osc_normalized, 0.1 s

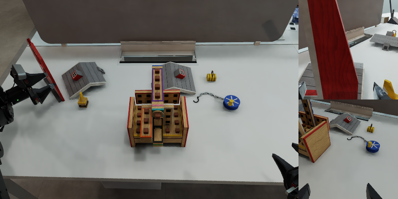R 240 -302 215, 84 44 -31, 46 -89 -1, 60. L 587 420 118, 63 -78 0, -78 -63 0, 74. Camera -1 -1 701, 64 4 -77, 2 -100 -3

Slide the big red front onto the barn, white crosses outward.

[0.000, 0.000, 0.000, 0.000, 0.000, 0.000, -0.36, 0.011, -0.016, 0.001, 0.000, 0.000, 0.000, -0.68]
